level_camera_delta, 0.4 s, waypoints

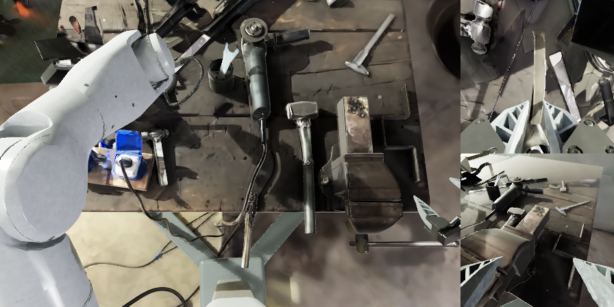R 402 685 106, -33 59 74, 91 -1 42, 82. L -140 776 372, 3 96 28, -41 -24 88, 16. Camera 888, 0 97 26, 100 0 0

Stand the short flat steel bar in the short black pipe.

L554448529525477457485
